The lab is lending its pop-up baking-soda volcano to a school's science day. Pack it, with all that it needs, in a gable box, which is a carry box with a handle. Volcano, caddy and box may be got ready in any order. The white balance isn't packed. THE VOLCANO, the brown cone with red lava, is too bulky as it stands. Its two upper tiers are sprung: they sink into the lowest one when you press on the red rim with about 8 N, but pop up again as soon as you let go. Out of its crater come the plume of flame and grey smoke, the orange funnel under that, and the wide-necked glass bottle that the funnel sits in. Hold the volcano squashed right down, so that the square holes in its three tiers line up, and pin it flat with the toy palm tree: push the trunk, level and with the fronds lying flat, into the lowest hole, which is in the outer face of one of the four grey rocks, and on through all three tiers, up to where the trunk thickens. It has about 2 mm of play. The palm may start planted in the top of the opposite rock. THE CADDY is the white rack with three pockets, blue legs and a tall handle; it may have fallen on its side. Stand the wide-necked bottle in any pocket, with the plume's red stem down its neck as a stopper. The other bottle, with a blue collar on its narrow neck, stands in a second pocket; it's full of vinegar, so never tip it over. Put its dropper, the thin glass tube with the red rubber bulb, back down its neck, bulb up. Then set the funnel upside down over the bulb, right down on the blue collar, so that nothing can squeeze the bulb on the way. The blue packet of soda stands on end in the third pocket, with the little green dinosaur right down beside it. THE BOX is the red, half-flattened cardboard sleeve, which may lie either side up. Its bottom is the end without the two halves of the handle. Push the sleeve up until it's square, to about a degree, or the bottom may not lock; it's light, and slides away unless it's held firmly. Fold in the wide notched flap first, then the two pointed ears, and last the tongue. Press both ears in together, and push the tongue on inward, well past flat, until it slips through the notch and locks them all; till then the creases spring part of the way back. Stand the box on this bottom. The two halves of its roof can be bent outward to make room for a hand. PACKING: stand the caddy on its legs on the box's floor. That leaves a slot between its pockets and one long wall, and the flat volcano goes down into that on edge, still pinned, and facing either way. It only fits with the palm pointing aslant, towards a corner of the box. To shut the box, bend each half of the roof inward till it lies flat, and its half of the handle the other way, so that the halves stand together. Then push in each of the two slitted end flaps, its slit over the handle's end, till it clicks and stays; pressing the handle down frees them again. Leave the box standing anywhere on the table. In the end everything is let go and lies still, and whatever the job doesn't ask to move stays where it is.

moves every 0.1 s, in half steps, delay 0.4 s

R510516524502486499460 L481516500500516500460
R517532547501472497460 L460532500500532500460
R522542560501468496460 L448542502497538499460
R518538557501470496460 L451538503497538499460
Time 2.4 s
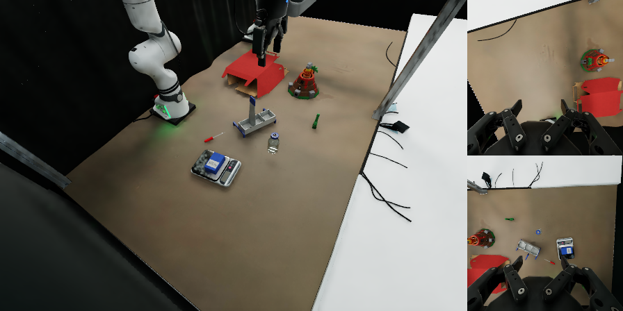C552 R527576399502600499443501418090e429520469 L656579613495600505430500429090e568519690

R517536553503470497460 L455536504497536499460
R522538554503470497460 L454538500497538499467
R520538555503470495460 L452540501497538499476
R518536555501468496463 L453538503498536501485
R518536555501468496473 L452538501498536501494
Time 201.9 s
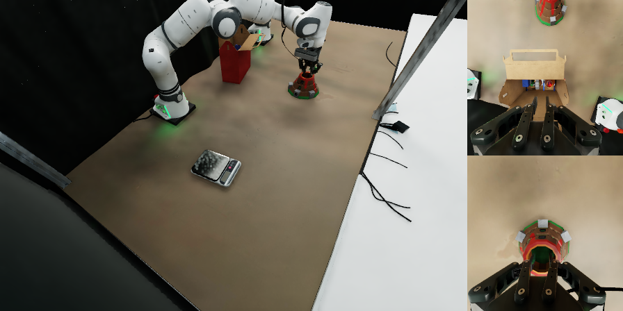C552 R604668525499600500425500566037e488576499 L503607573500600500466500406025e547520683

R500500500500500500540 L563526499492480509500
R500500500500500500540 L561520501492480509500
R500500500500500500540 L563518501492478509500
R500500500500500500540 L565520500492478509500
R500500500500500500540 L563520501492480509500
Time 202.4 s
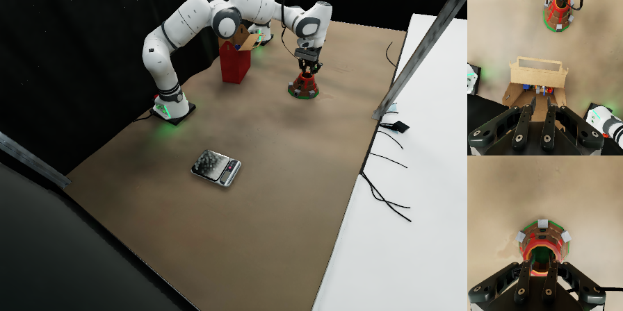C552 R604668525499600500425500566037e488576499 L514604572495600496479495402031e548518688

R500500500500500500540 L561518499493480511500
R500500500500500500540 L563520499493480511500
R500500500500500500540 L563518499493480511500
R500500500500500500540 L561520499493480511500
R500500500500500500540 L558522496493480511500
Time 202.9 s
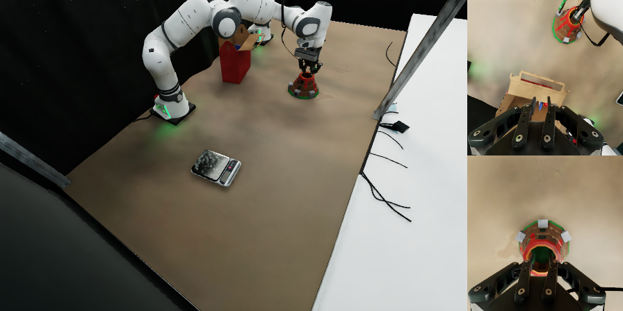C552 R604668525499600500425500566037e488576499 L532609572490599488500488401031e549517696

R500500500500500500540 L556526492494480513500
R500500500500500500540 L552534485494480513500
R500500500500500500540 L550538480496480514500
R500500500500500500540 L545542475496480514500
R500500500500500500540 L544540473494482514500
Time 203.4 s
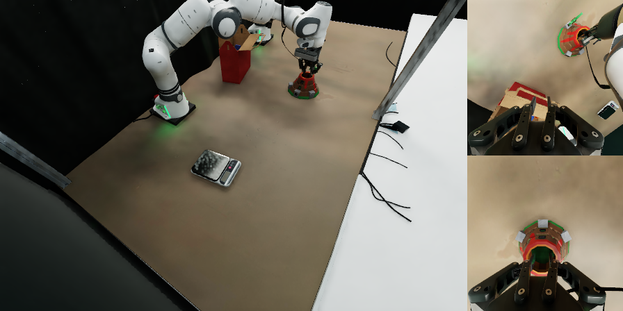C552 R604668525499600500425500566037e488576499 L549615571484597479522483404031e551517698

R500500500500500500540 L545540475494482513500
R500500500500500500540 L543542478495480512500
R500500500500500500540 L543540476496482514500
R500500500500500500540 L542538474496484514500
R500500500500500500540 L542536474496484514500
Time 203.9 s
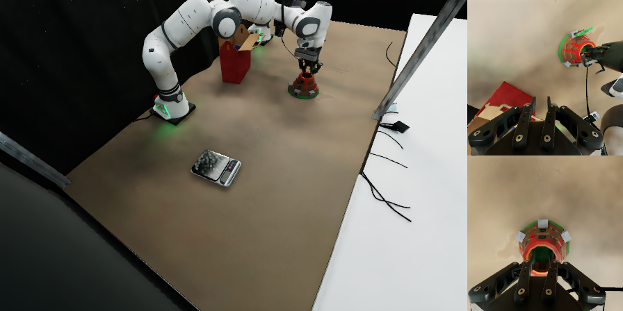C552 R604668525499600500425500566037e488576499 L561624566478594472540483410031e554518692

R500500500500500500540 L540538474496484514500
R500500500500500500540 L538538475497484516500
R500500500500500500540 L542538474499484515500
R500500500500500500540 L542534474498484513500
R500500500500500500540 L540534474496484514500
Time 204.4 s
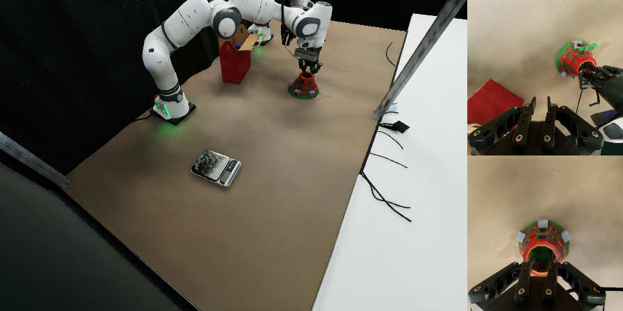C552 R604668525499600500425500566037e488576498 L574637560473590465559487420031e560520681

R500500500500500500540 L537532478495486512500
R500500500500500500540 L531528479497490511500
R500500500500500500540 L524520482499492509500
R500500500500500500540e497498509 L511508488497496505500
R500500500500500500540e497498509 L508508493497496503500
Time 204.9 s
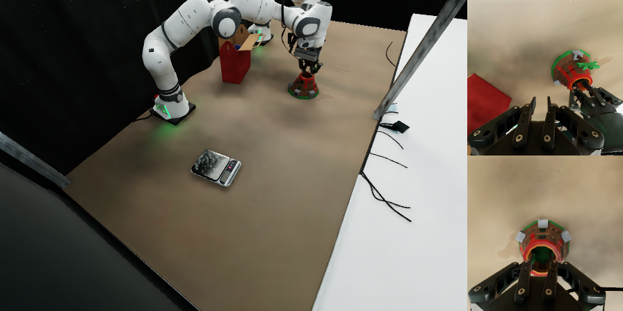C552 R604668525499600500425500566037e488576498 L584646555468586459571493430031e566524671

R500500500500500500540 L510508491497494505500
R500500500500500500540 L514512491499494504500
R500500500500500500540 L511510490
R500500500500500500540 L506506492499498504500
R500500500500500500540 L506506494499496504500
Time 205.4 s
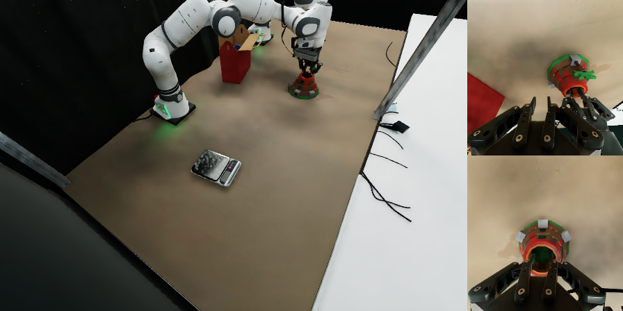C552 R604668525500600500425500566037e488576500 L590651552466583455577497436031e570527666

R500500500500500500540 L510508493499496504500
R500500500500500500540 L508506493
R500500500500500500540 L503502495
R500500500500500500540
R500500500500500500540 L499496498
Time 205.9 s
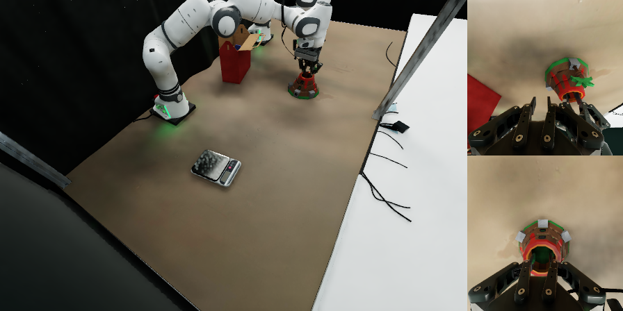C552 R604668525499600500425500566037e488576499 L593654551465582454579500439031e572529663

R500500500500500500540
R500500500500500500540
R500500500500500500540
R500500500500500500540
R500500500500500500540
R500484500500500500540
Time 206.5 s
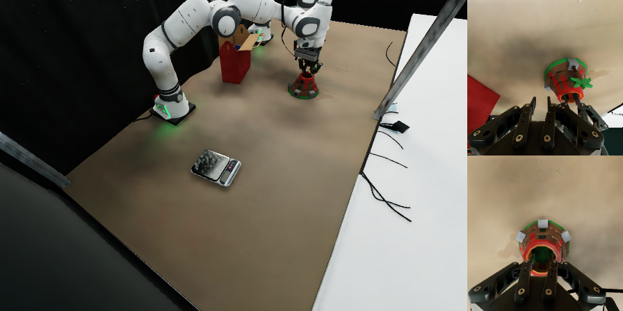C552 R604668525499600500425500566037e488575500 L593654550465581454580500440031e573530662

R500468500500500500540
R484464490500498500540
R467472481500498500540
R447492471500496500540
R442498470502496499540
R438498482502496499540
R439496494501494497540
R438496516499494498540
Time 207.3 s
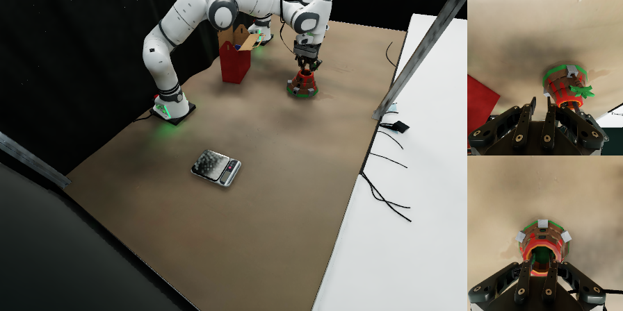C552 R599663522499600499424500565037e484567499 L593654550465581454580500440031e573530662

R445498524499496498540
R466496519499498498540
R475498514499498498540
R477498514500498500540
R475498519500498500540
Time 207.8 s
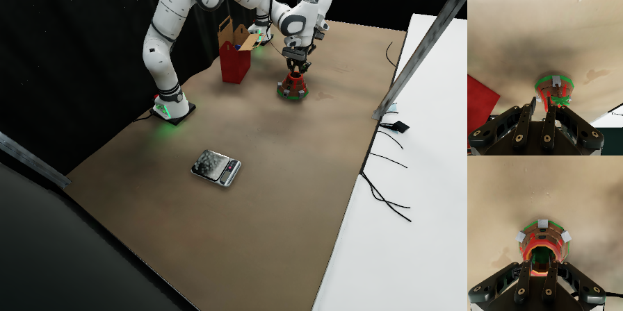C552 R584663520499600500422499562037e475550497 L593654550465581454580500440031e573530662

R480496517499498498540
R488498508499498498540
R493504504499500498540
R497508505500500500540
R497510505500500500540
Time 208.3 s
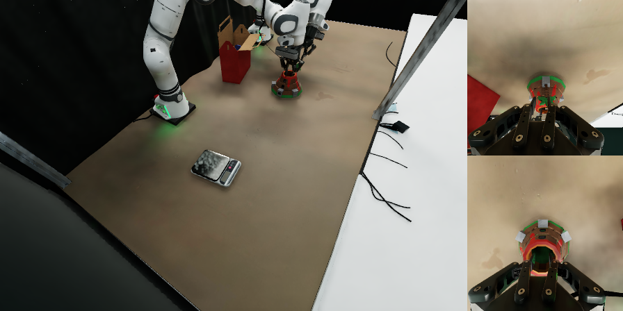C552 R577664524499600500421499561037e471545498 L593654550465581454580500440031e573530662

R500510506499500498540
R500508506499500498540
R499504504499500498540
R501500504500500500540
R503496501500500500540
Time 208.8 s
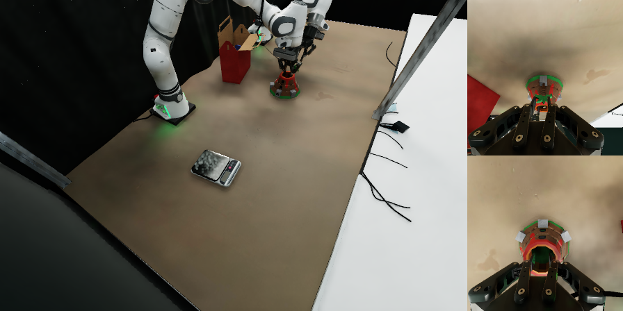C552 R575666525499600500420499561037e471545498 L593654550465581454580500440031e573530662

R503496501500500500540
R503496503500500500540
R501496504500500500540
R501498502500500500540
R500498500500500500540
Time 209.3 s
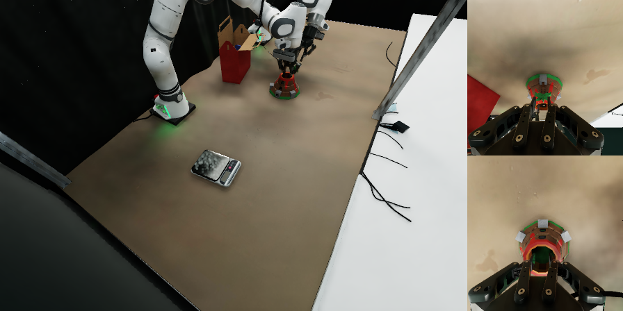C552 R574667525499600500421499561037e471545499 L593654550465581454580500440031e573530662

R500498500499500498540
R500498500500500500540
R500500500500500500540
R500500500500500500540
R501500502500500500540
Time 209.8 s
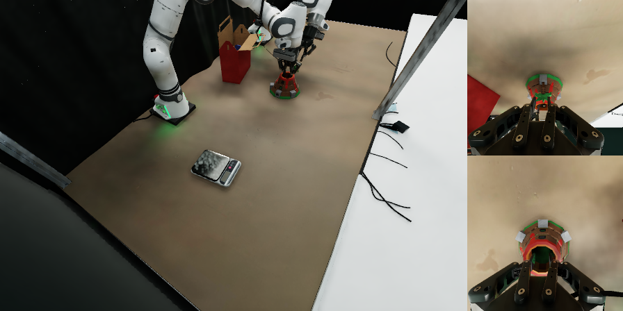C552 R575667525499600500421499561037e471545499 L593654550465581454580500440031e573530662

R501500502500500500540
R500500500500500500540
R500500500500500500540
R500500500500500500540 L494516489499502509500
R500500500500500500540 L491530478501504516500
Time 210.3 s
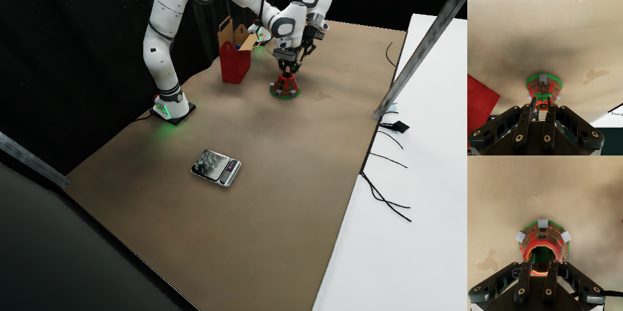C552 R575667525499600500421500561037e471545499 L593654550465581454580500440031e573530662

R500500500500500500540 L492538475500504513500
R500500500500500500540 L493530477
R500500500500500500540 L482520485
R500500500500500500540 L484524484
R500500500500500500540 L489528485
R500500500500500500540 L493524485
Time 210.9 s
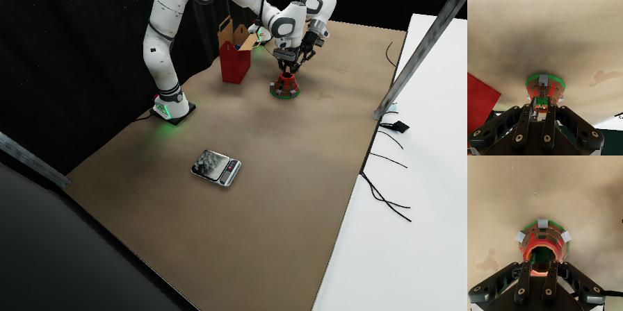C552 R575667526499600500421500561037e471545499 L592660546457578455578507438031e577535657

R500500500500500500540 L492516488
R500500500500500500540 L496508493
R500500500500500500540 L498508494
R500500500502500499540 L496510493
R501500502502500499540 L493514490
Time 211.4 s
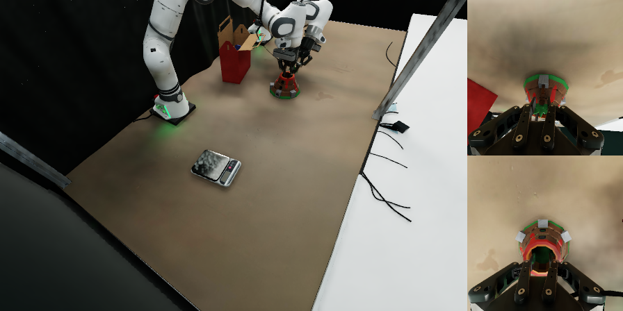C552 R575667525499600500421500561037e471545499 L588666543457578455578506438031e578538653

R500500500500498500540 L493514490
R500500500500498500540 L495508491
R500500500500500500540 L498504494
R500500500500500500540 L499502496
R500500500500500500540 L499500496500500500470
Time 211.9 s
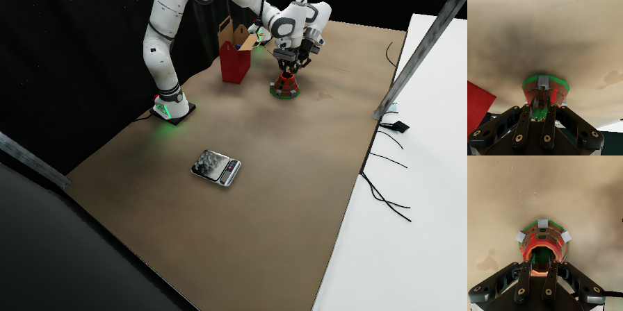C552 R575667525499600500421499561037e471545499 L587668542458578455578506438031e578539651

R500500500500500500540 L499500496500500500470
R500500500500500500540 L499500496500500500472
R500500500500500500540 L499502498500500500482
R500500500500500500540 L500500500500500500485
R500500500500500500540 L500500500500500500485
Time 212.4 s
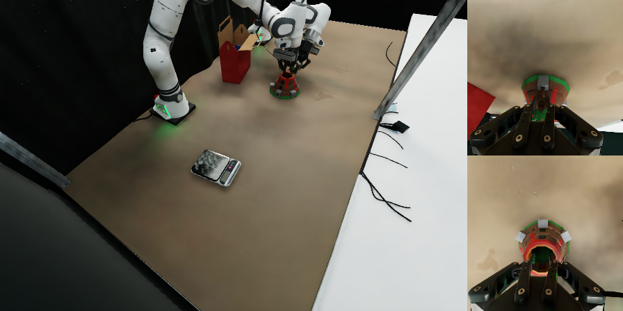C552 R575667525499600500420499560037e471545499 L586669541458578455578506438023e578540651

R500500500500500500540 L500500500500500500485
R500500500500500500540
R500500500500500500540
R500500500500500500540
R500500500500500500540 L500490500
R500500500500500500540 L499480498
R500500500500500500540 L499470498
R498504501500500500540 L497464497
R500502500500500500540 L500472500
R500500500500500500540 L503478501
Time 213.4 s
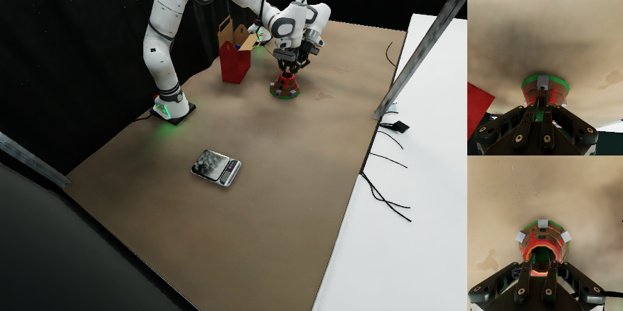C552 R575667525499600500420499560037e471545498 L586669541458579455578506438015e578540651

R499498498500500500540 L510472518
R499498498500500500540 L519466532
R499498498500500500540 L520468536
R500500500500500500540 L516476529
R500500500500500500540 L508486518
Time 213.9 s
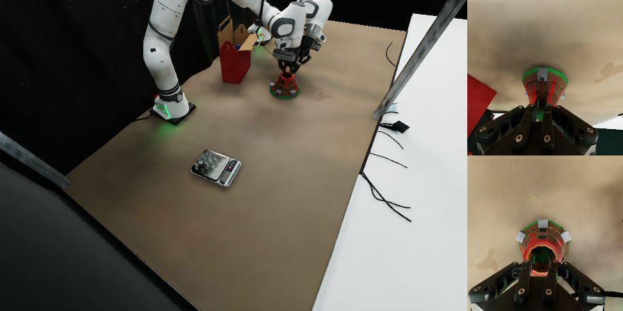C552 R575667526499600500420499560037e471545498 L586661540458578454578506438015e577537654

R500500500500500500540 L508488518
R500500500500500500540 L506492513
R500500500500500500540 L502496508
R500500500500500500540
R500500500500500500540
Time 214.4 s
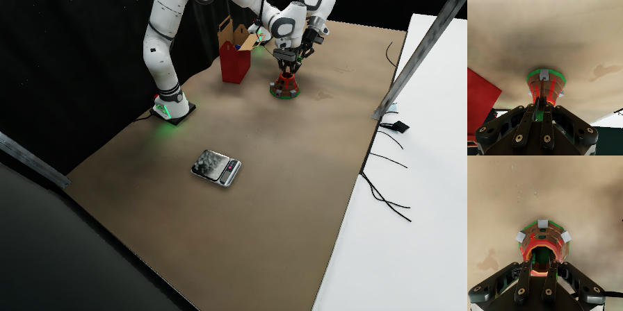C552 R575667525499600500420499560037e471545498 L590655546458578454578506438015e576533659

R500500500500500500540
R500500500500500500540
R500500500500470500540
R500500500500440500540
R499500498500432500540 L500500500481536479490
R501500496500432500540 L500500500461570458490
R500500500500434500540 L502500499456578455490
R501498502500434500540 L501502504458578455490
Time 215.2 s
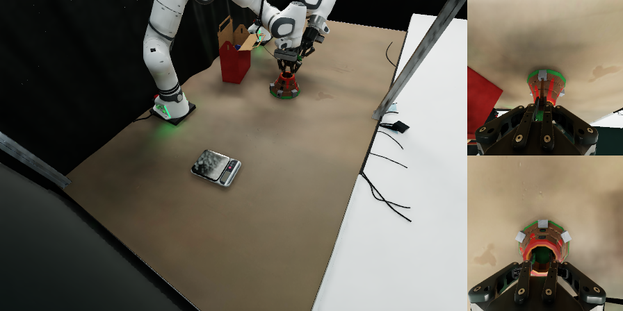C552 R575667526499600500412500547037e471545498 L591654547458578455578506438015e576532660

R500500500500432500540 L503500501456580455490
R502500499502432499540 L500500500456578453490
R502502499502432499540 L503500501456580453490
R502500499500434500540 L501500502456580453490
R503502501500434500540 L503500501456580455490
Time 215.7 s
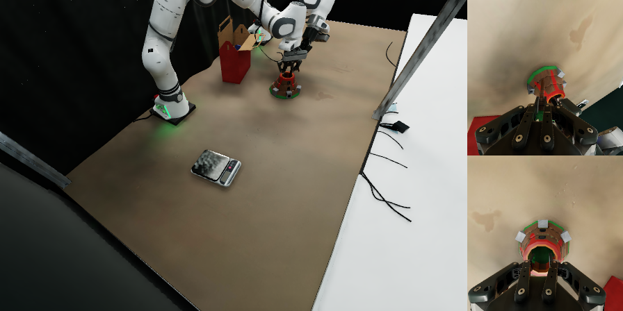C552 R574667525500600499401499483037e472545494 L591654547458579455518459411015e576532661

R503500501501432502540 L503502501456580453490
R504500499503432501540 L502502499456580453490
R504500499500432500540 L501502497456580453490
R503500501500432500540 L502502499456580455490
R501500504500434500540 L502502499456582453490
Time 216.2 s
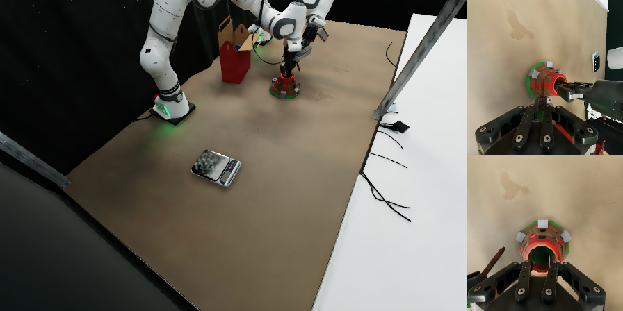C552 R574667525500600499432499427037e473545490 L591654547458579455437439453015e578531663

R503498501502434499540 L502502499456580453490
R503498497502432499540 L501502497456580453490
R502500499502432499540 L526516502471544476490
R503502501500432500540 L552532504489508497490
R503500501500434500540 L566540504493498504490
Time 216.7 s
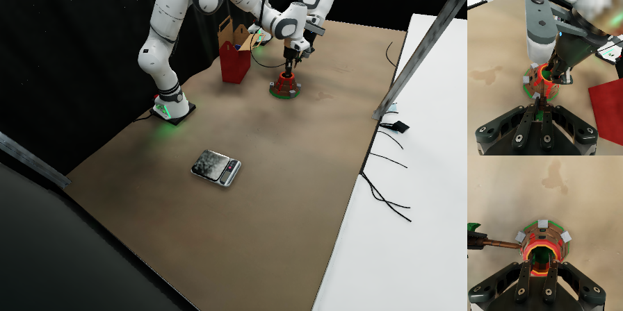C552 R574667525500600499491499400037e474547486 L591654547458579455411473537015e582532664

R504498501501434502540 L559536500493500504490
R504498501501432502540 L553532502492500502490
R504498501502432499540 L552534504492498502490
R503516501502464499540 L544536507492498502490
R500534500502494499540 L536534507492500502490
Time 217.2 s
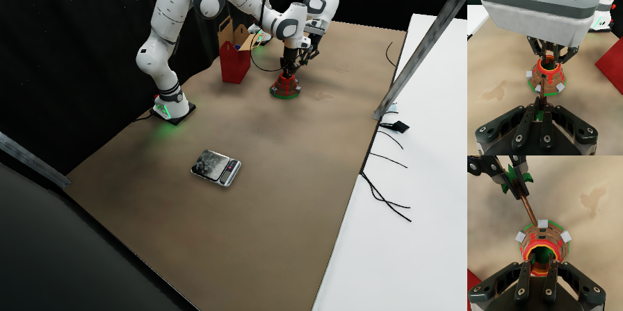C552 R574667525500600499547499412037e475548483 L599660548457577453422494562015e589536664

R502548499499500498540 L522532510492500502490
R501550504499500498540 L512532511492498502490
R501546502499500498540 L495532516492498502490
R499544503502500499540 L483532520494498500490
R498540501502500499540 L473528521494498500490
